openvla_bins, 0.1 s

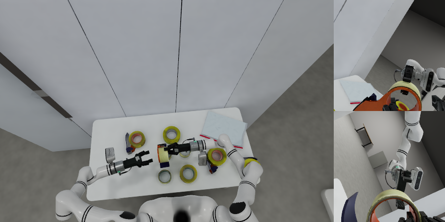R -6 221 1059, -99 13 -4, -8 -75 -65, 10. L -100 252 1042, 94 -26 23, 33 41 -85, 61. Camera 1397, -2 -45 -90

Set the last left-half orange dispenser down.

132 139 136 159 131 119 0 125 127 132 139 107 114 253
